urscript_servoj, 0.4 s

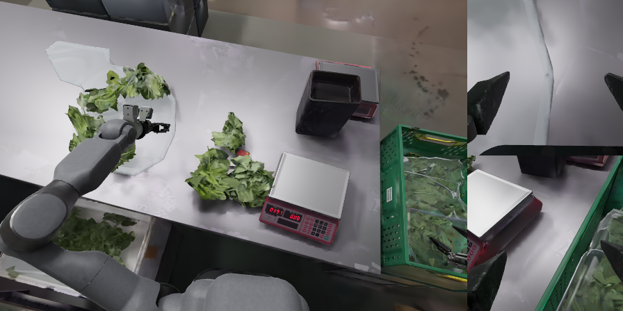R joints -153 36 139 90 55 -31 -77, 300 -577 288, 70 39 -59, 48 -88 -2, 88. L joints -83 -44 138 -85 -132 23 2, 653 421 166, 65 -9 -76, -7 -100 6, 88. Camera 103 37 1076, 43 5 -90, 12 -99 0
servoj([-2.6670, 0.6210, 2.4244, 1.5721, 0.9603, -0.5327, -1.3467]) # right
rq_move(0) # right
servoj([-1.4532, -0.7749, 2.4127, -1.4848, -2.3004, 0.3997, 0.0370]) # left
rq_move(2) # left

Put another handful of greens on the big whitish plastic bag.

servoj([-1.4187, -0.8368, 2.3483, -1.5288, -2.3691, 0.3710, -0.0204]) # left
rq_move(0) # left
